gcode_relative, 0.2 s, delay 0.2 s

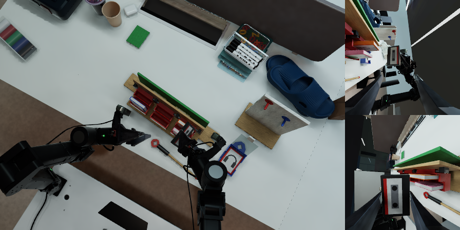R 368 -50 214, 55 76 -36, 1 -44 -90, 54. L 307 65 211, 47 -85 21, -11 18 98, 72. Camera 248 -73 1126, 17 10 -98, 48 -87 0

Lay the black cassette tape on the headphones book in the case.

T1 G91 G1 X4.7 Y-25.3 Z-9.1 A-6.9 B1.9 C-0.4 S40.9
T2 G91 G1 X0.0 Y0.0 Z0.0 A0.0 B0.0 C0.0 S72.6
